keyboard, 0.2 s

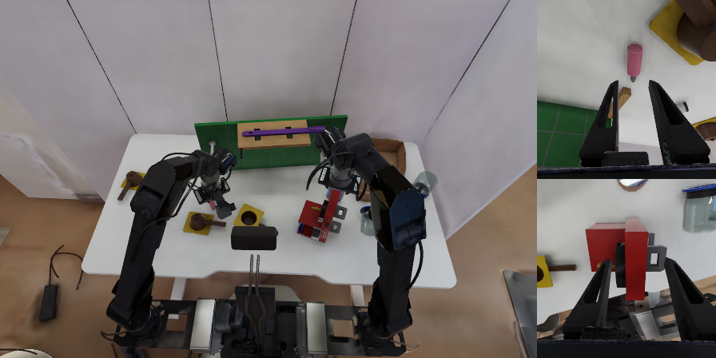R 198 769 492, 11 97 23, 93 -2 -36, 53. L -191 925 556, -13 97 19, -87 -1 -50, 30. Camera 992, 0 82 57, 100 0 0

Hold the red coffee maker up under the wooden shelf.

R> d1 f6 w1 x1
